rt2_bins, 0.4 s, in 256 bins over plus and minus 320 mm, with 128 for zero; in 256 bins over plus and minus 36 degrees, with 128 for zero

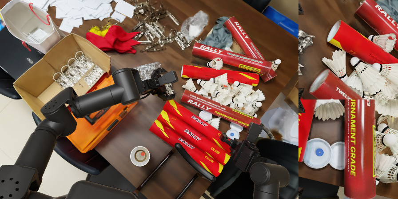R 426 -435 77, 37 -3 -93, -7 -100 1, 108. L 577 -61 107, 47 -43 -77, -77 -63 -12, 108. Camera 247 -62 1169, 20 7 -98, 33 -94 0

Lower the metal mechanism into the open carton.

0 128 128 128 128 128 128 2 128 129 128 128 128 128 0
